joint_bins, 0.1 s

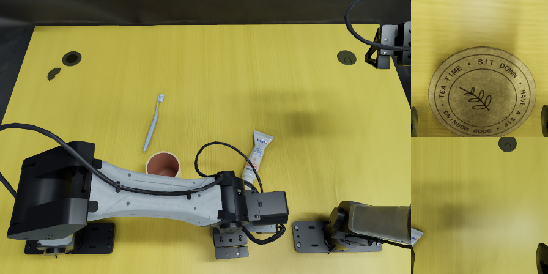R joints -13 77 99 -84 -7 -11, 277 -355 309, 49 1 -87, 0 -100 -1, 98. L joints -87 111 76 -51 0 0, 23 -58 30, 1 -8 -100, -100 -6 0, 98. Camera -80 0 720, 43 -1 -90, -1 -100 0

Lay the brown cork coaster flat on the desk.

128 128 128 128 128 128 255 128 129 127 129 128 128 255
